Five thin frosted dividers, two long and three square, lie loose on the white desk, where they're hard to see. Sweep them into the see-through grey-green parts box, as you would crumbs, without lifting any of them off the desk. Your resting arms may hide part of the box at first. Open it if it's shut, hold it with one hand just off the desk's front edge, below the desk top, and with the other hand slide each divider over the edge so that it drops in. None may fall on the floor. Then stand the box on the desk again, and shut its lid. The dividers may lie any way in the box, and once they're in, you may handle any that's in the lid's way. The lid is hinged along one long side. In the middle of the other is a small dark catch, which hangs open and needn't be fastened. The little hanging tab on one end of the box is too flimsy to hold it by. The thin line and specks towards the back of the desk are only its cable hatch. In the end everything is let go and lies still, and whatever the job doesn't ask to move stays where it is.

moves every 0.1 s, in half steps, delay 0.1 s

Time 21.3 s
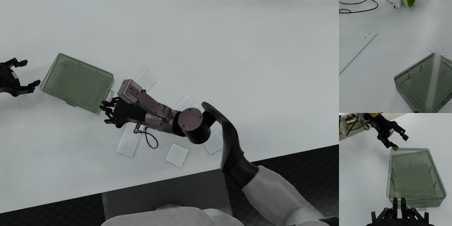C580 R458766300412540526535518592007e575740230 L411767323564562545557501418059e381693223

hold
hold
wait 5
R496502501 L504498499
R491502502 L507498497
R487498506 L507500495
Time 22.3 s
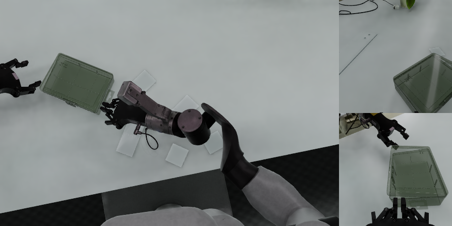C580 R458767300412540526535518592007e575740230 L412767323564562546557501418059e381693222

R485496505 L507500495
R487496506 L505500497
R485496505 L505500497
R500500500 L500500500
R500500500 L500500500500500500500
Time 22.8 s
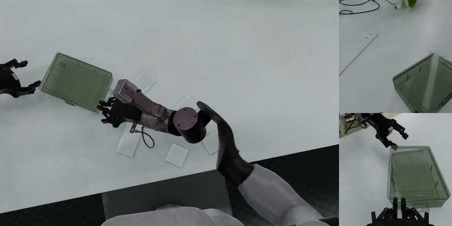C580 R455767301412541526536517592007e573740231 L411767323563562546558501419059e381693221

hold
hold
R498496502
R498496502
R496496501498500500500 L502500498
R493494503 L504498499498500502500
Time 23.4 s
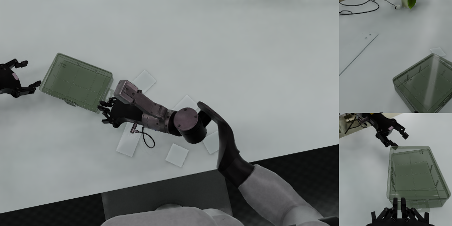C580 R455768301413541526536518592007e573740231 L411767323563562547559502419059e381692222

R495488503491500504500 L506494499489500504500
R497482504482500507500 L508486501483502505500
R501476508476500510500 L511478506478504508500
R500470510473502511500 L512476510474502509500
R502470513473502511500 L514472513474502509500
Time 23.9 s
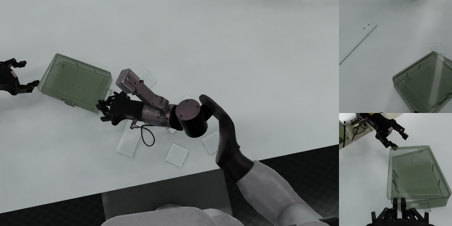C580 R455764302410539519534536587007e571741233 L411764323558574535560491420059e382690226

R502470513473500511500 L514474513474502509500
R503472515473500511500 L513474517474502509500
R503472517472502511500 L513474517472504511500
R503474517472502511500 L515476519474502509500
R503474517473500511500 L515476519476502510500
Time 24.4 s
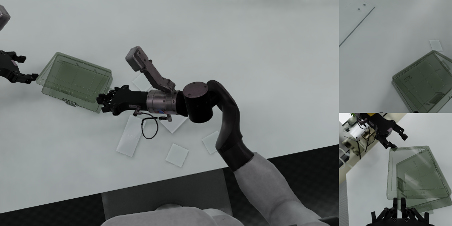C580 R456757305406534510530561574007e567741235 L412759326550585514561477425059e386686238

R502484513486500508500 L512484512485502505500
R499492508e504498509 L511492508
R496498499e507498505 L508498499
L508498499
L508498499
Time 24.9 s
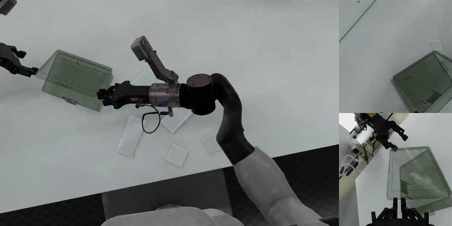C580 R457756306405531508527566570007e566741237 L412758328547588509562474426059e390683245

L510498500
L510496500
L510496500
R511498494 L493498505500502498485
R524498490 L478498510500502498485
R524508490509500494500 L469504504510488502485
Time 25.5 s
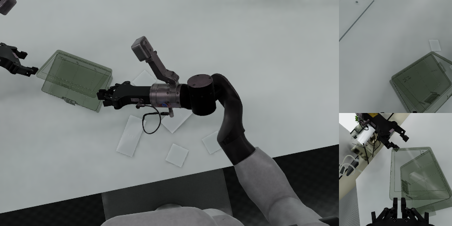C580 R458755305405531508527566570007e567741236 L411758328549587508561473425046e388684242

R516514491518500491500 L475510493516478503492
R506516487523498488500 L482516474518474501494
R505520487527498485500 L489518472522472500500e453506402
R502518488529498487500 L490518466522472500500e462502399
R501518486529498487500 L488520463520472504500
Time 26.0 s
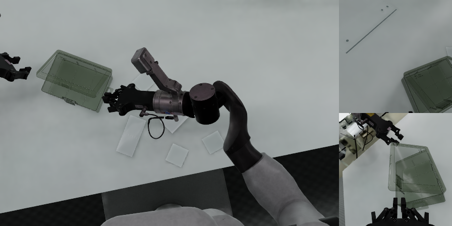C580 R460758304408537515532545583007e573740234 L406761325542583536578487439038e381685226

R501518486529498485500 L492520466520472502500
R501518486527498485500 L492520468522474502500
R502518488527498487500 L504520468518476501500
R502518488529498487500 L522516471516478501500
R502520488527498487500 L545510478512484500500
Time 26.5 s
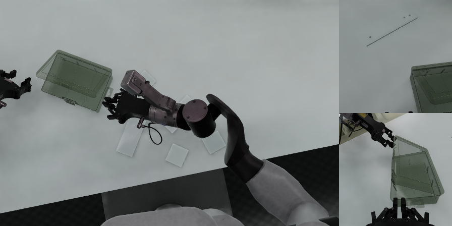C580 R460761302413542525535520592007e577739233 L406764320530576558590497457038e377685209

R498518487525498486500 L561506479508488501500
R499512492514498492500 L541500489504496501500
R491506494507498497500 L534506494504498499500
R487508504507500495500 L530512502506494501500
R489506502505500497500 L529512497
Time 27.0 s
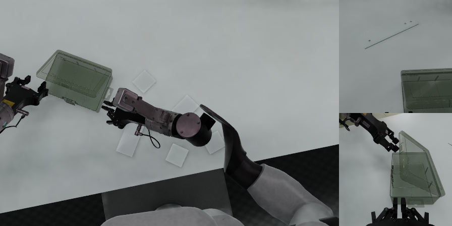C580 R459764301415544530535502594007e579739233 L416766317524571566594501465038e376685205

R485502503 L515518505
R482502507 L504522513
R480502507 L506524511
R491504506 L503514507
R493502505 L501512506
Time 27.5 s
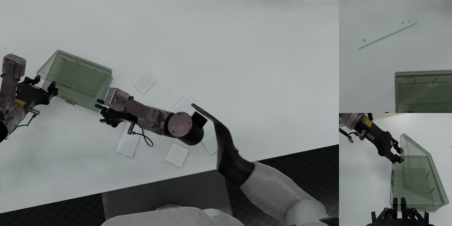C580 R455764302415544531534501594007e575739235 L420770319525571566594500465038e377689208

R491502504 L499514508
R489502504 L501514508
R491504504 L503514507
R491504504 L503514507
R493502503 L501514506
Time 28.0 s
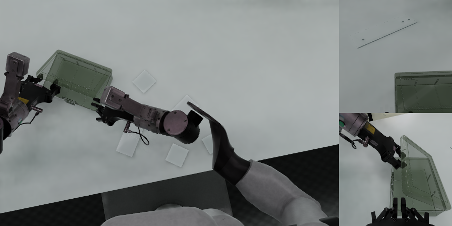C580 R452764303415544531534501594007e573740236 L420773321524571566594500465038e378690210

R496502501 L497508504500498500462
L498502502500500500462
L498502500500500502476
hold
hold
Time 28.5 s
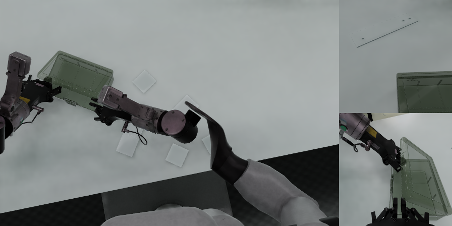C580 R451764303415544531535501594007e572740237 L420774321524571566594500465002e378691211

hold
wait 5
R504480509
R509462518
R513448531
R516448535
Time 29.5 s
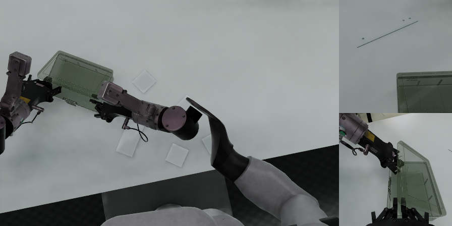C580 R452760305416545531535501594007e572740239 L420774321524571566594501465002e378691211

R518448546
R519452550
R524460559
R523468563
R526482568
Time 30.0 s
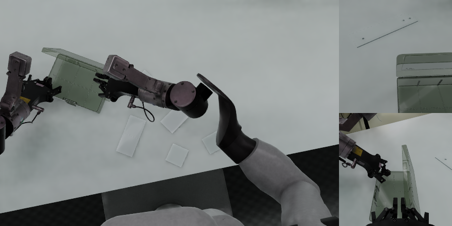C580 R457749317415544530534501594007e572737247 L420774321524571566594501465002e378691211

R528490568
R528500568
R528508568
R527520564
R525528562
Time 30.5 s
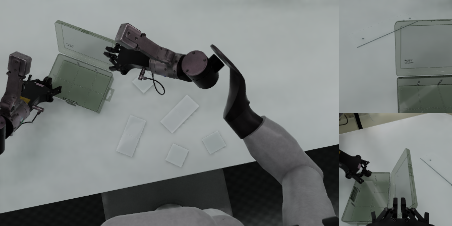C580 R463749335415544531534501594007e573734257 L420774321524571566594501465002e378691211

R522540555
R521546551
R519554540
R514558533
R509554520
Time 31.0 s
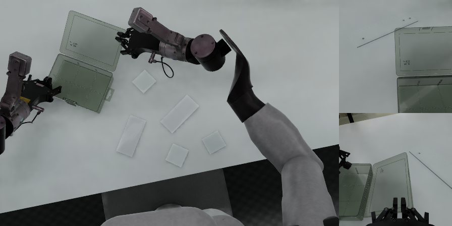C580 R468762346416544531535500594007e572731261 L420774321524571566594501465002e378691211

R506548513
R503542507
R501542504
R497498493498494491500
R495456485495490485500
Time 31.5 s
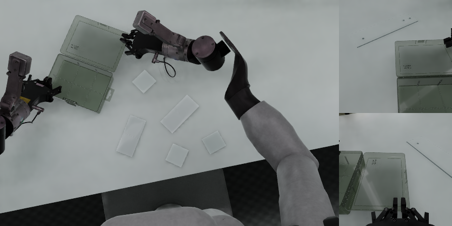C580 R469771347417548529534502594007e570730264 L420774321524571566594501465002e378691211

R494426489499488486500
R494430487497488483500
R497458493500492490500
R500482502
R504502501
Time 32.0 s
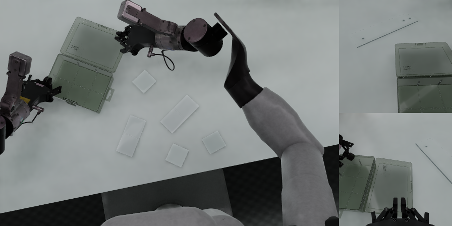C580 R467759345420556522527500596007e571726269 L420774321524571566594501465002e378691211

hold
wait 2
R500500490500496498500 L502486500500504500499
R497500481499492496500 L504474501500506500499
R496498479499492496500 L510476502502520498499
R496496479501492496500 L517482505502532498499
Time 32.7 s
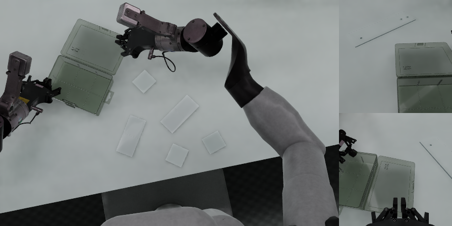C580 R467759342421558518523500597007e572726270 L422772320529572563591500458002e378690211

R494498477501490496500 L513490506502534498499
R494498479501490496500 L517490507504536499499
R496498479499492496507 L517490507504536499499
R496498477499492496508 L519490508502536498499
R496496479501490496508 L519490508502538498499
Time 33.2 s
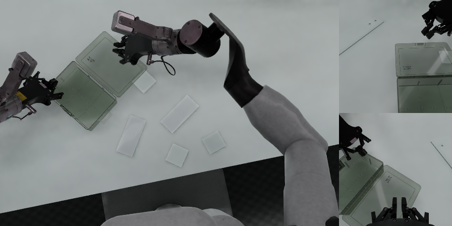C580 R466759336421561511514500599013e573725271 L426772319549572549571500430002e379690216

R496496479501490496500 L519490508502538498499
R496498479501492496505 L519490508502536498499
R496498477501492496500 L521490508504536499499
R496498477498490498506 L521492508504538499499
R496498479498490498500 L519492506502538498499
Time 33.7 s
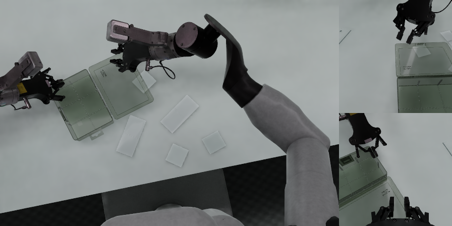C580 R465758331423563505507500600020e573724272 L431772318562572532545500411002e382692225

R495498481501492496506 L519490508502536498499
R496498479501490496500 L521490508502538498499
R494498477499490496505 L519496508502532498499
R496498479501492496500 L515500507502524498499
R494496479501492496505 L508508503502514498499
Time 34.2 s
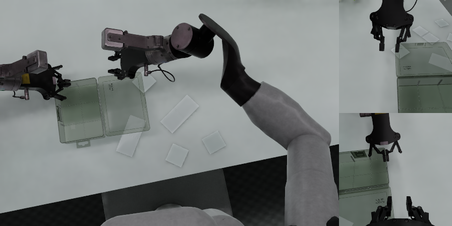C580 R463758324425566498497500600029e573722274 L435772318570571509513499401002e388694238

R494498479499490496500 L505514507502506498499
R491498480501492496505 L504508503502502500525
R489498484501494496500 L504500499500502500525
R483496483 L496478499500500498518
R480496486500496498500 L486460499
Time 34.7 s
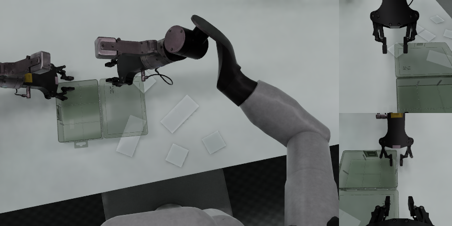C580 R462758320428569494492500600034e572721275 L435774318570571507511499401025e389694240

R476500487 L476450500
R473500491 L472450499505498495500e480468486
R475500493500500498500 L466456496503496492500e481470482
R479500494 L461466491503496494500
R480498496 L469472492503496494500
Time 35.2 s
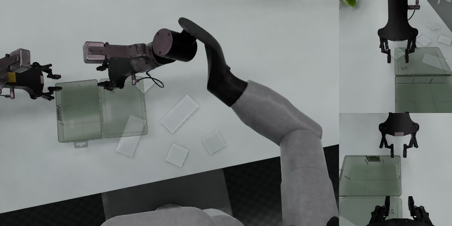C580 R456758318429570493490500600035e568721276 L428764316572569510514499401025e386690236

R488500498 L484482497
R490498498 L490482500503500496500
R492500499500500498500 L488480498503500494500
R490500498 L484480499503498494500
R490498498 L486484499e492480497
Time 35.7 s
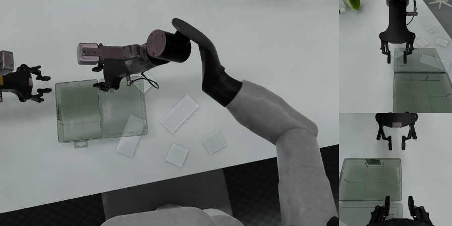C580 R454758317429570493490500600035e566721277 L424761314574567511516499401025e384688234

R492498497 L490486500503498496500e494480499
R492500499 L486488499
R492500499 L488486498
R492500499 L492486499502500498500
R496498499 L496490501
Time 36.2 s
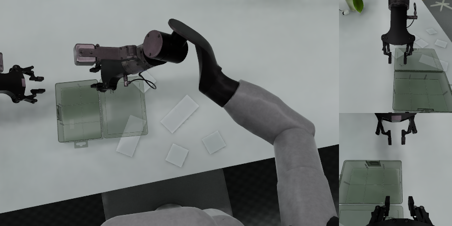C580 R453759317429571493490500600035e565721277 L420758313575565513518499402025e383686233

L502492502
L504494503
L502494502
L502494502
L501494504
L502494502
L502496502
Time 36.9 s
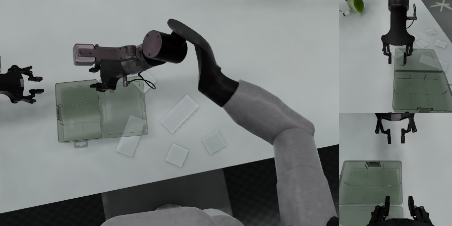C580 R452758317430571493490500600035e564721277 L420758313575565513517500402025e383685232

hold
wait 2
R484518501
R469536504
R465544502
R469544502
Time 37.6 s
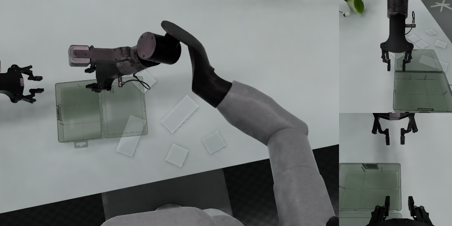C580 R447764318429570493490500600035e560721277 L420758314575565513517500401025e383685232

R478540500
R484538499
R488538498
R491536494
R495524495
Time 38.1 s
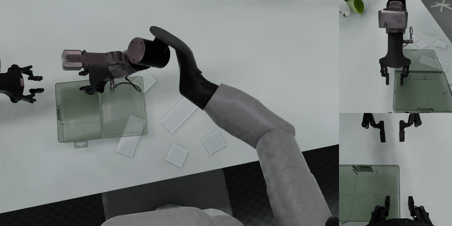C580 R443771318429570493490500600035e555722276 L420758314575565513517500401025e383685232

R498512498498500498465
R502504500498500498465
R502502500500498500478
hold
hold
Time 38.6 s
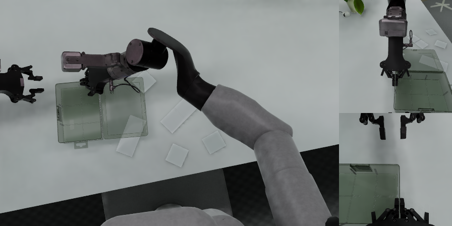C580 R442773318429571493490500599002e554722276 L420758314575565513517500401025e383685232

hold
hold
R500480490
R497456481
R494464487
R496484497
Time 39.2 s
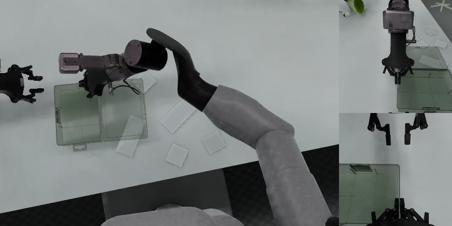C580 R442769315430571492489500599002e555722276 L420758314575565513517500401025e383685232

R500496502
R500496502
R500496502
R500496502
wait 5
R526500491500506500499 L515502495500498498500
R554500484500510500499 L530504491
R569506478498512498499 L535508484500496500500
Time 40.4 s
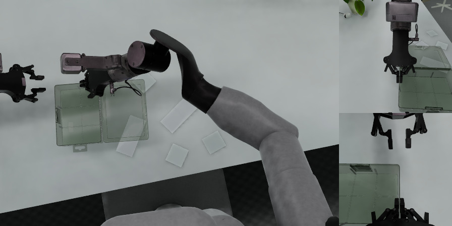C580 R447767314429571495493500600002e560724273 L423757314575564514518501402025e382685231

R569504478498512500499 L536510482
R569502478500510500499 L534510480498498500500
R571506477500512500499 L536510482496496497500
R569504476500512500499 L536512482
R569506476498512500499 L536512480498496500500
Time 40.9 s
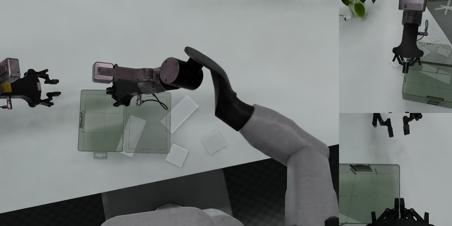C580 R465767309429571503503500600002e577728264 L433758311576563517522501402025e380685227

R567504478498512500499 L536510480
R569506476498512498499 L534510480498498500500
R569504476500512498499 L536510482498496498500
R569504476500510500499 L536512482
R569506476498510500499 L536512480498496500500
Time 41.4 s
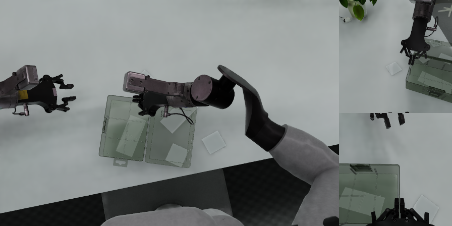C580 R482767304430570510513500599002e593727252 L442759308576562520525501403025e379685224

R571506479498512498499 L536510480
R569504476498512498499 L536512480498498500500
R569504476500512500499 L536512482498496500500
R569506476500512500499 L536512480
R572508475498512498499 L536510480498498500500
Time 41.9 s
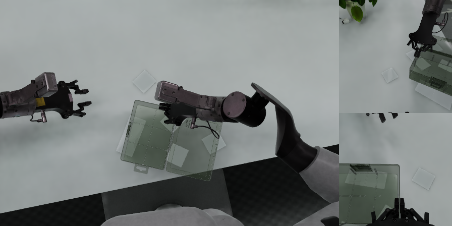C580 R497767300431570516523500597002e605723239 L450760306575562523528501404025e379685222

R572506475498512498499 L536510482498496498500
R572506475498512498499 L534510480
R572508475498512498499 L534512480496496499500
R572508475498512500499 L536510482
R572508475498510500499 L538510481498498500500
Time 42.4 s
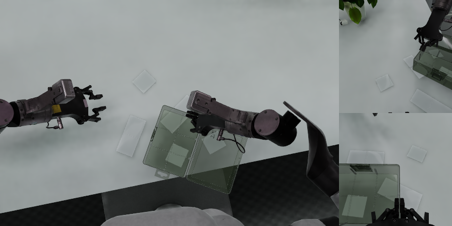C580 R515766295433570524533500594002e617712225 L459761303575561525531501405025e379686222

R572508473498510498499 L540510481498496498500
R572508473496512497499 L538510481
R572508473496512497499 L538512481498498500500
R572508473498512498499 L538510483
R571506470498512498499 L539510479498498500500
